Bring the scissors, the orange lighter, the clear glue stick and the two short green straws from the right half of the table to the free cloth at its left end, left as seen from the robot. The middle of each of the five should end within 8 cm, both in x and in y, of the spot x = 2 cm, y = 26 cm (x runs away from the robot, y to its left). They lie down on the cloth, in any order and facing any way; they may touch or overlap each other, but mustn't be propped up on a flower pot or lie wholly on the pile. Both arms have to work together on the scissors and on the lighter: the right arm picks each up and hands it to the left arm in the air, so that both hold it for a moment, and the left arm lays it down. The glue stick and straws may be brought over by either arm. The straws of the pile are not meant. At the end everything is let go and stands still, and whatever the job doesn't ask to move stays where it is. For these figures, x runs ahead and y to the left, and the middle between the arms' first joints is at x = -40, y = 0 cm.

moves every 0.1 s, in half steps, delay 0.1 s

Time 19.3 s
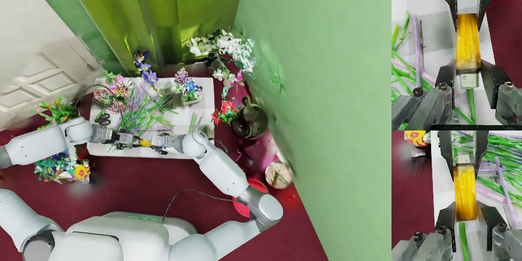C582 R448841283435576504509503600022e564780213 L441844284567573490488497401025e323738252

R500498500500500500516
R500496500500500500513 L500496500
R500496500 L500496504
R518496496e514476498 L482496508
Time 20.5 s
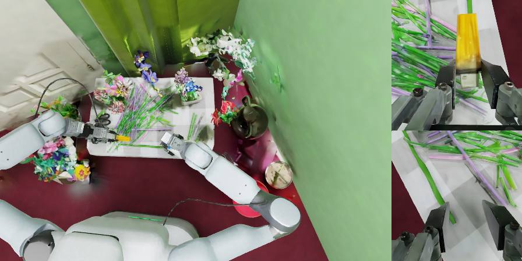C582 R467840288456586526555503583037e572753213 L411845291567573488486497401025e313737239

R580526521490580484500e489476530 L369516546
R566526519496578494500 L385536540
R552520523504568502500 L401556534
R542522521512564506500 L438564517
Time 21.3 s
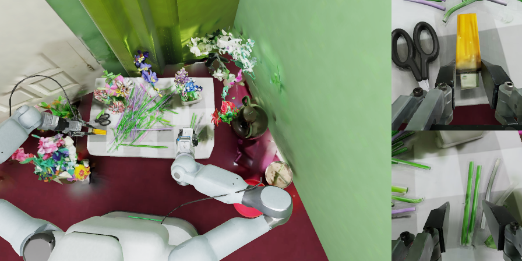C582 R494846302505579561600501491037e568756222 L382860299567573489487497401025e313742239

R546530527526550496500e457572535 L496516502
R542526521514530498500e478544512 L498508502
R530522515502510500500 L498504502
R520508512 L498502504
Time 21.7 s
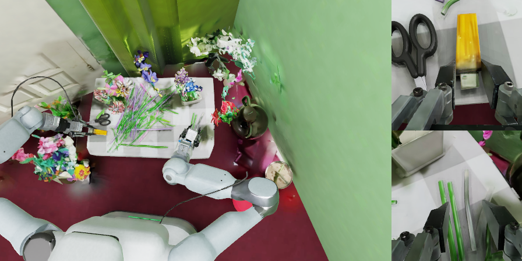C582 R503850307524569568593503464037e561767228 L382863299567573489487497401025e314743241

R506504504 Le506492508
Le504492506
hold
hold
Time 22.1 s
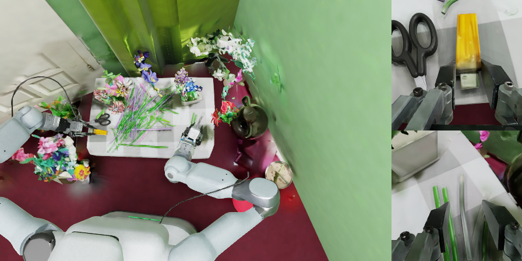C582 R505851308525569568593502463037e562766227 L382863300567573489487497401025e315743242

hold
hold
hold
hold
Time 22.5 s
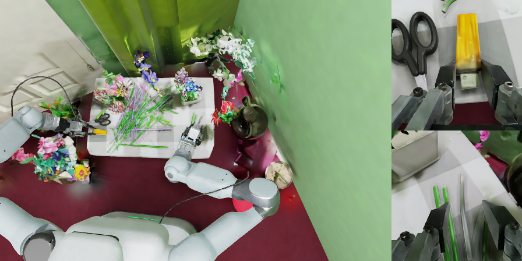C582 R505851308525569568593502463037e562766227 L382863300567573489487497401025e315743242

hold
hold
R504514508500500500485 L500498500500500500516
R508526516500498500485 L500496500500500500516
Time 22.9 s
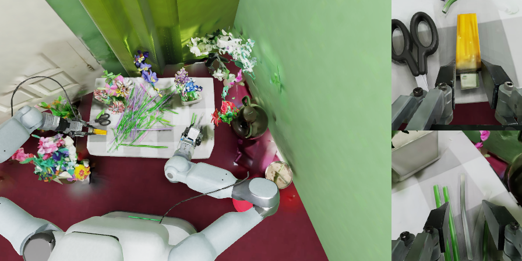C582 R505851309525569568593503463035e562767227 L382863300567573489488497401026e315742242

R514534518500498500490 L500496498500500500513
R514538518 L500496496
R512534512 L494480498
R510526510 L486464498
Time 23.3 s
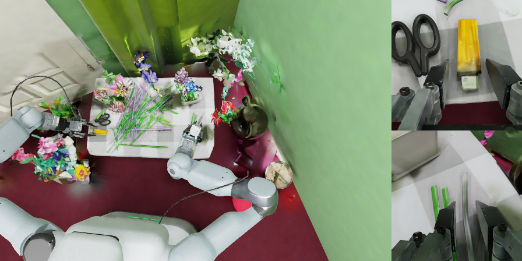C582 R506858312524569568593503464023e561768227 L381862300567573490488497401039e314742240

R506518506 L466442497
R504514504 L452428491
R504508500 L428428485
R504504498 L414432476
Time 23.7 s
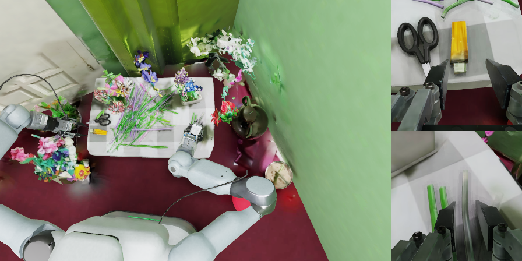C582 R507861314524569568593503464023e560770228 L373850298567574489487496401039e310739232

L414446474
L424456479
L444470483
L460478491
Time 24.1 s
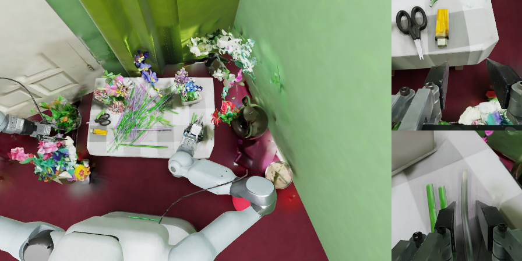C582 R507861314524569568593503464023e560770228 L357840292567573489487496401039e304738220

L482488496
L494496502
hold
hold
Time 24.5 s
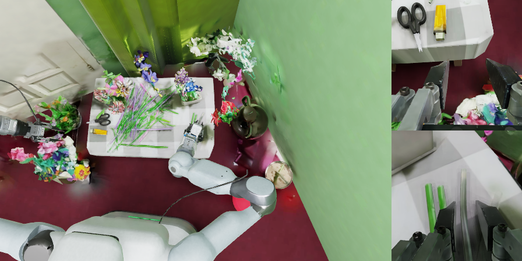C582 R507861314524569568593503464023e560770228 L353838291567573489488497401039e303738217

R500500500500500500477
R500500500500500500477
R500500500500500500488
R500500500500500500495
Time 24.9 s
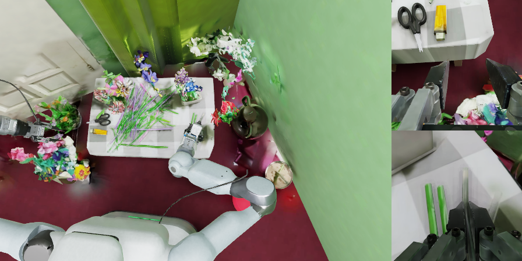C582 R507861314524569568593503464006e560770228 L353838291567573490488497401039e303738217

R500500500500500500495
R500500500500500500494
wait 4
R498480498
R498462496
R484432494
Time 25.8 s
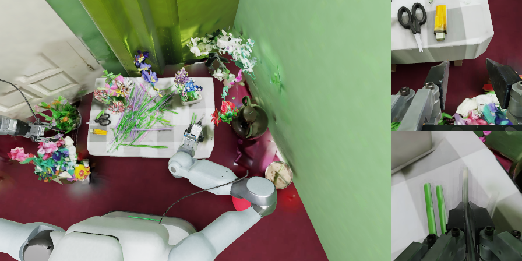C582 R508859313524570567593502464007e561769228 L353838291567573489488497401039e303738217

R472412489502498500494
R424420479502482502494
R391438468502468502494
R367466462500450500494
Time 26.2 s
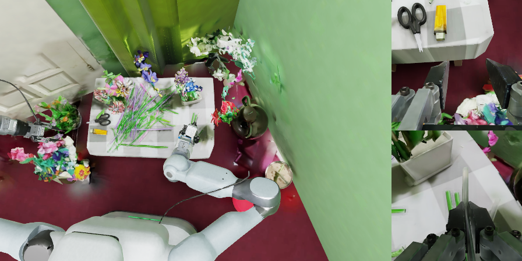C582 R498845309519569569596502471007e562765228 L353838291567573489488497401039e303738217

R359486459500440500494e500510496
R361496457500438500494e500514492
R365500454498438502494
R367498458500438500494
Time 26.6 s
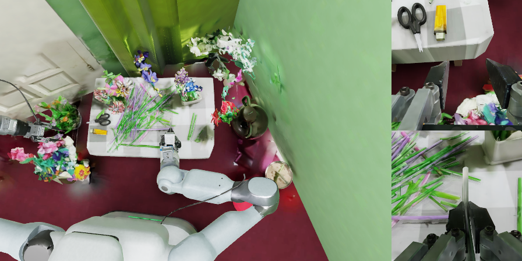C582 R469842301489569571599503513007e561765229 L353838291567573489488497401039e303738217

R367496460500438500494
R365496460500438500494e482506524
R371496466502440500494e476510528
R368500476500440500494
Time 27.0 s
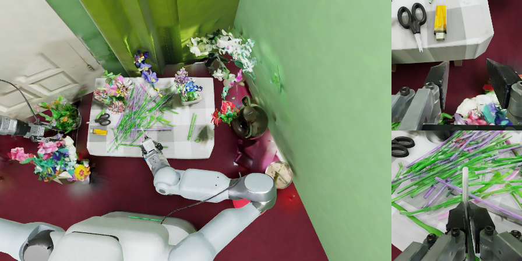C582 R440842291457570558582503557007e557764234 L353838291567573489488497401039e303738217

R366500488502440498494
R368502508504440498494
R370508514502440500494e421498569
R375510530504450498494e407504568
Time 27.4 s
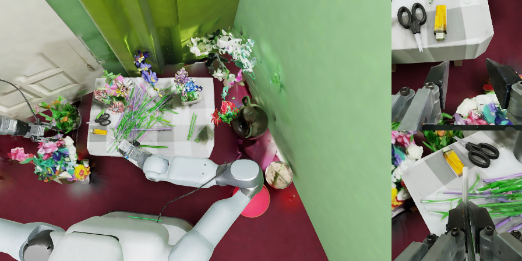C582 R410843285435569532547504588007e545763247 L353838291567573489488497401039e303738217

R373512538502458498494
R377524538502476500494
R389538544504494498494
R426556525
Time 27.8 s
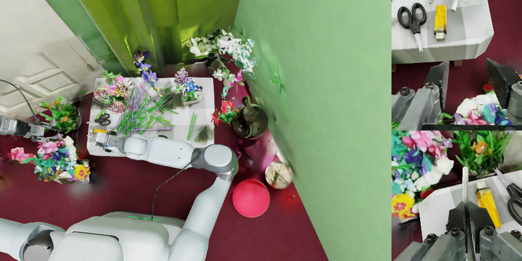C582 R384847290429569515524503597007e525765258 L353838291567573489488497401039e303738217

R462562517e452554495
R492560514e480550488
R494540506
R496520508
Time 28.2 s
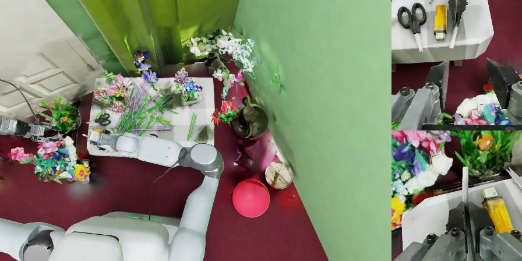C582 R376858292430570515523503597007e514774259 L353838291567573489488497401039e303738217

R498516504
R498510500
R498504498e500512494
Re502510496
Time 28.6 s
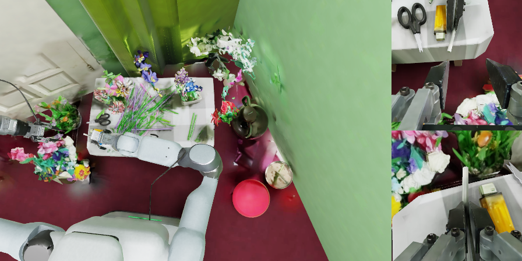C582 R376861293430570515523502597007e513775259 L353838291567573489488497401039e303738217

hold
R498496502
R498496502
R498496502
hold
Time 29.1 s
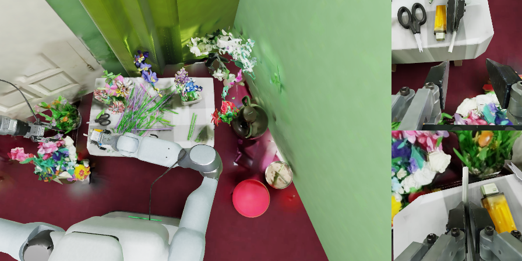C582 R376861293430570515523502597007e514776258 L353838291567573489488497401039e303738217

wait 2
R500498500500500500514
R500498500500500500510
R500496500500500500508
R500496502
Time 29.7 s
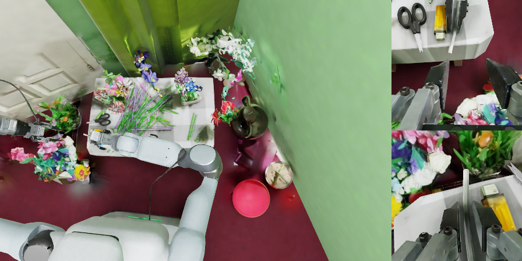C582 R376861293430570515523503597016e514776258 L353838291567573489488497401039e303738217

R506480500
R512466498
R530442497e546480493
R546426493e562470489
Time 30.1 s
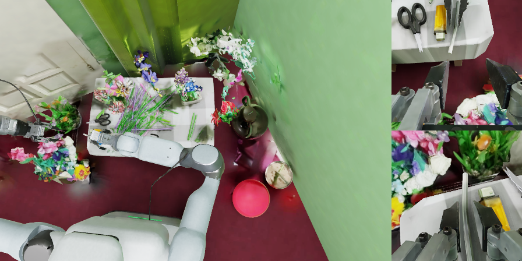C582 R378856293430570515524503597016e517774258 L353838291567573489488497401039e303738217

R584434492496514492500
R612448490492528484500
R626468482486544476500
R628480482483556470500e546492475
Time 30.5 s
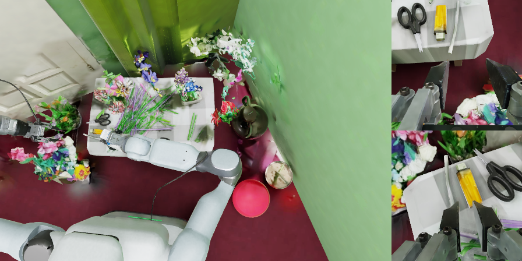C582 R399846293441577523540504591016e532769254 L353838291567573489488497401039e303738217

R626486476480556476500e540490479
R630486486484558482500
R634490494488562490500
R632494490490560496500e559482459
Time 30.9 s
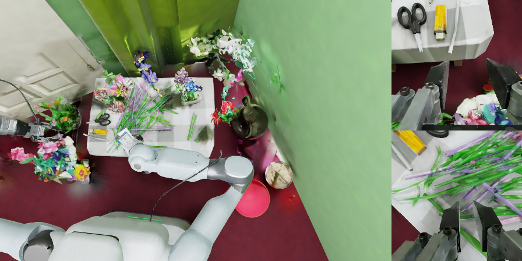C582 R428844291468589532577505564016e542768247 L353838291567573489488497401039e303738217

R636502498500560500500e565484449
R638504508508562500500
R634520508514562502500
R630524518522562502500
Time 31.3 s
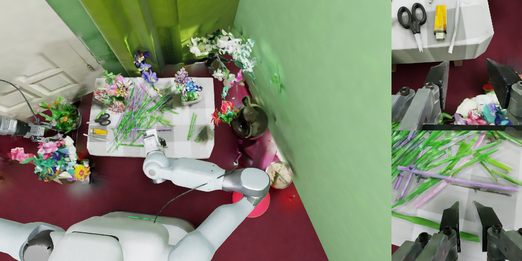C582 R457843294486588546597504522016e554767237 L353838291567573489488497401039e303738217

R628532518522558498500
R626532520524552496500
R608530520516532496500e523518450
R592530514504516496500e529504451
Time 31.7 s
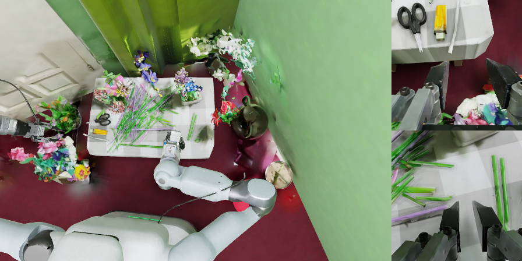C582 R483847300507578563599504484016e560772226 L353838291567573489488497401039e303738217

R566518515502508498500
R548512513
R524508504
R512502500
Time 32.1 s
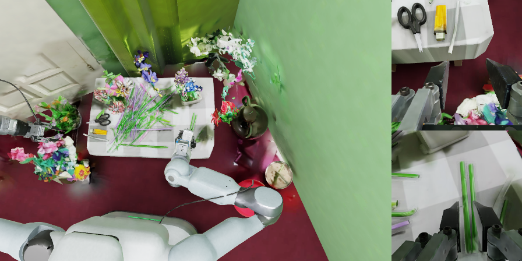C582 R495851303511576564598503479016e565771219 L353838291567573489488497401039e303738217

hold
hold
R502516506500500500520
R504530510500500500520
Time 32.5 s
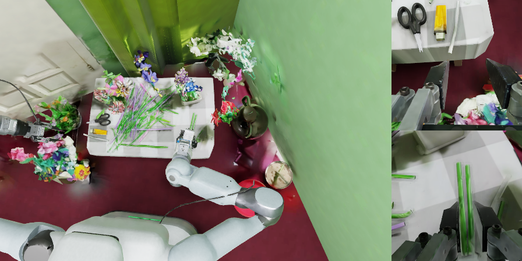C582 R496851303511576564598503479019e565771219 L353838291567573489488497401039e303738217

R506540512498500500513
R508544512
R508536510
R506530506
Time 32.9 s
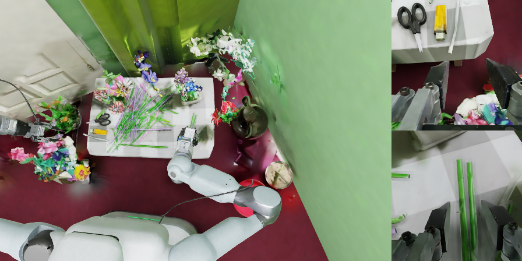C582 R497857306511577563598503479035e564773219 L353838291567573489488497401039e303738217

R502520504
R502516502
R500510502
R500506500
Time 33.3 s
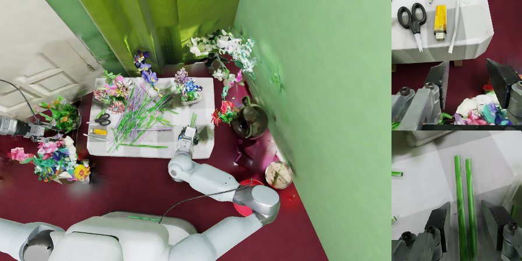C582 R497861308511577563598503479035e563774220 L353838291567573489488497401039e303738217

R498504498
R498504498
R500504498
R500504498
R500504498
hold
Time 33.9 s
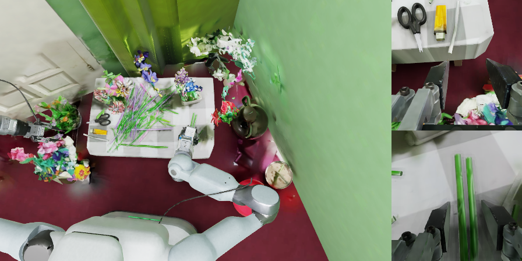C582 R497861308511577563598503479035e563774220 L353838291567573489488497401039e303738217

hold
hold
hold
R500500500500500500475
R500500500500500500474
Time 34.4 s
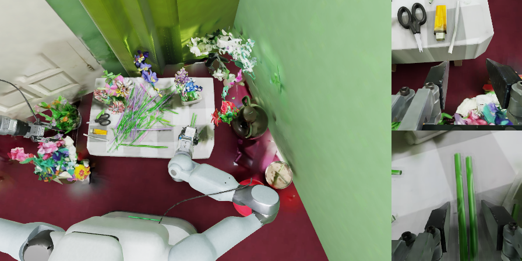C582 R497861307511577563598503479032e563774220 L353838291567573489488497401039e303738217

R500500500500500500483
R500500500500500500495
R500500500500500500495
R500500500500500500495
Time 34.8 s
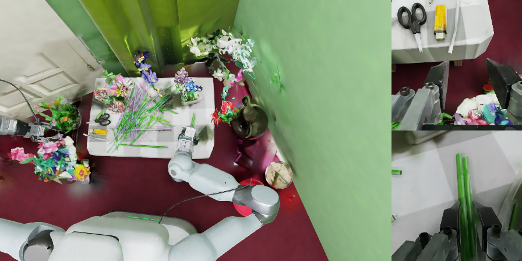C582 R497861307511577563598503479016e563774220 L353838291567573489488497401039e303738217

R500500500500500500505
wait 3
R500482498
R498464494
R492434492
R482418490
R442420479504486500500
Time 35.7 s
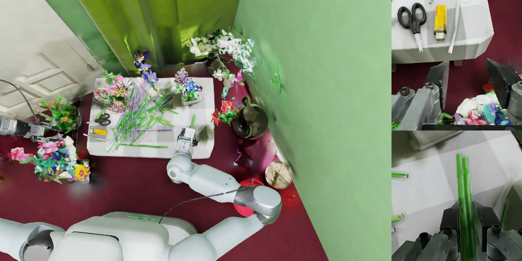C582 R496854305512577562598502479016e564772220 L353838291567573489488497401039e303738217

R411432468502474500500
R383460458500458502500
R373480458500446502500e492512504
R375496452500444500500e490518504
